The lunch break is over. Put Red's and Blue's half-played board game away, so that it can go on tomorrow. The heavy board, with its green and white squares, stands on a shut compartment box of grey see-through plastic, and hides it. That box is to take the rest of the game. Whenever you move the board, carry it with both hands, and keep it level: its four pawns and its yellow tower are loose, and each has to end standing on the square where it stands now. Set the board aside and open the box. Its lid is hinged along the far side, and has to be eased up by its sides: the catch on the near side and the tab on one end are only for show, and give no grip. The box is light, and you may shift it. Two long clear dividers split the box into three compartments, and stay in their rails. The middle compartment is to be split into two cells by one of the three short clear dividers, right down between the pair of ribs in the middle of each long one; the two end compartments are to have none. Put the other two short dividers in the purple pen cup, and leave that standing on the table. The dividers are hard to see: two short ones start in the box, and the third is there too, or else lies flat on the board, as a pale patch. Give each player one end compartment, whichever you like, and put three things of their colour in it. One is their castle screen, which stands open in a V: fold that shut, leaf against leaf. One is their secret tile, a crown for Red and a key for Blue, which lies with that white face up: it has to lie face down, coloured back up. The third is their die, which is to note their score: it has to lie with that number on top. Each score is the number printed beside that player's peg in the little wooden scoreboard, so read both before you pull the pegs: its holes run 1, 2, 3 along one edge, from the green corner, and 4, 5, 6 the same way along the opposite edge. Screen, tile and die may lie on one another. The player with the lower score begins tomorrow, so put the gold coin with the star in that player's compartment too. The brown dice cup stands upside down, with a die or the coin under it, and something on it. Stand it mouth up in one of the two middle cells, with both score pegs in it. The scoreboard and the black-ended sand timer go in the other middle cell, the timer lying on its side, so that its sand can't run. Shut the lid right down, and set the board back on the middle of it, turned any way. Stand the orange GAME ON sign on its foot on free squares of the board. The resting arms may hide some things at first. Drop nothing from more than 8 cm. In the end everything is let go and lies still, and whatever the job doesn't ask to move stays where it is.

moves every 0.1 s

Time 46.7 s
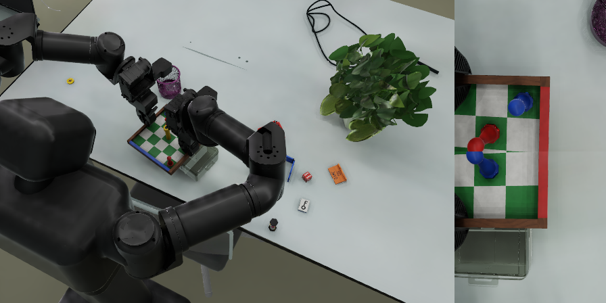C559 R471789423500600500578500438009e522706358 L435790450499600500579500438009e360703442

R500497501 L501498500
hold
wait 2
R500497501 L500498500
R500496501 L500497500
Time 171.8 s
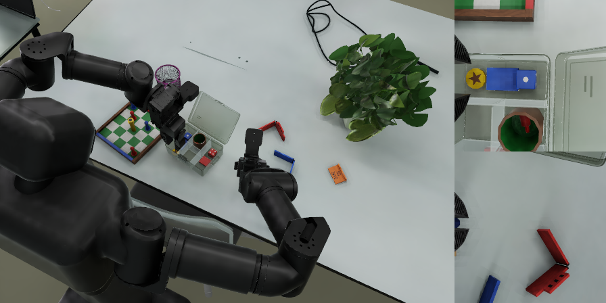C559 R521801422508576564599500487010e533713310 L457797433500600500581500441030e377712439

hold
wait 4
R500489500 L500488500
R500478500 L500475500
R494468505497500499491 L492476506501502498500
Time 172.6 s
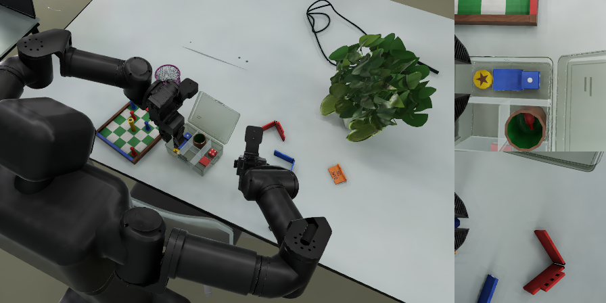C559 R520796421508578562599500487010e533711310 L456792433500600500580500440030e375710439

R487466509495500499491 L483486511502505497500
R481463514495499499491 L477492514503506497500
R478470513494499498491 L477491513503506497500
R474474516494498498491 L475491513503506497500
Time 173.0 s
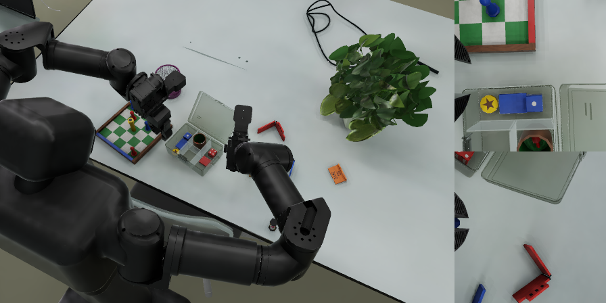C559 R512785424509584554599497488010e534709318 L447789438504600503575499434030e365707442

R476481514495499499491 L479492512503505497500
R476488515495500499491 L480492511502505497500
R472495514494500499491 L480491511502506496500
R468497516494499499491 L479491513503506496500
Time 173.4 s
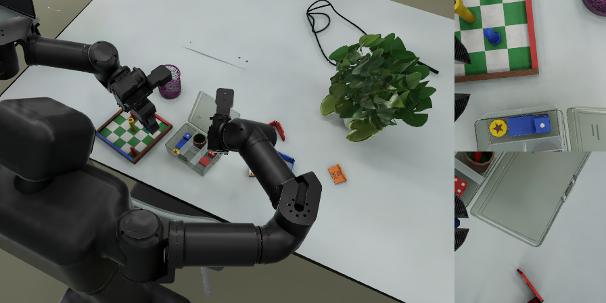C559 R500781430510588547599495488010e532709332 L438787443509599506570498428030e354705442

R469499515493499498491e490497540 L479491512503505497500
R468500515493499498491e488495541 L478491512503505497500
R472500515494500499491 L480491512502505497500
R483500509497500499491 L488493508501503498500
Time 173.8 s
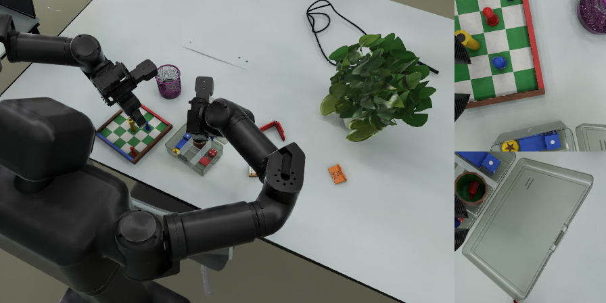C559 R488781435511592538599493490010e527709348 L429784447514599508564497424030e344703441

R487503507497500499491 L491494507502503498500
R487506507496500499491 L491495506502503498500
R486506507 L490495506502502498500
R491505505498500499491 L493495505501502499500
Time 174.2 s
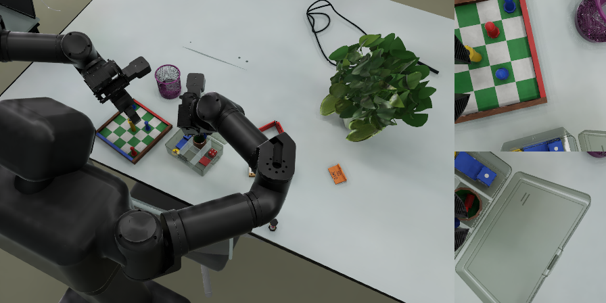C559 R482783438512593535599491490010e524710354 L425783449516598509561498421030e339702440

R492504504 L494496504501502499500
R493503503498500500491 L496496505
R495502502 L496497503501501499500
R496502503498500500491 L497497503
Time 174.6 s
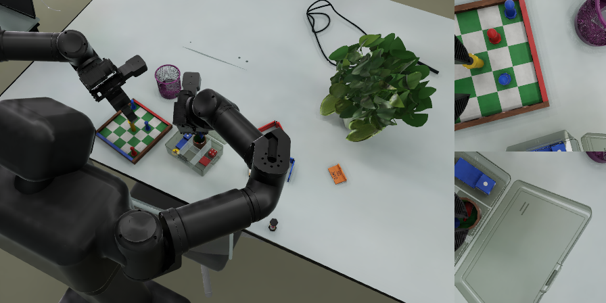C559 R479785439512594533599491491010e522710357 L423782450517598510560498420030e337702440

R496502503 L497497503501501499500
R496502503 L497496503
R496502501499500499491 L498497502500501499500
R498501500 L499497502
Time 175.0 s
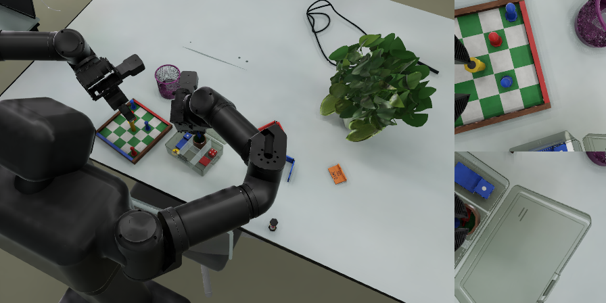C559 R478785440512594531599490491010e520711359 L422782451518598510559497419030e335702439

L500498502
L501498502
L501498502
L501498502
L501498502
L501498502
hold
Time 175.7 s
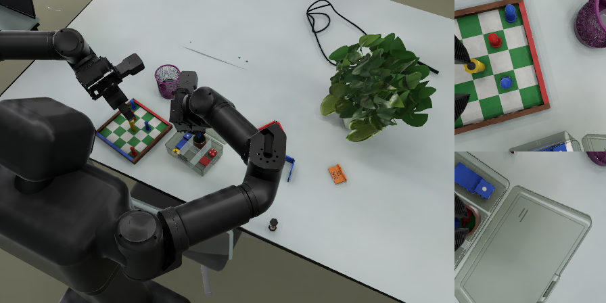C559 R478785440512594531599490491010e520711360 L422781451518598510559497419030e335702439

hold
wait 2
R500507500
R500513500
R499515499500501500491
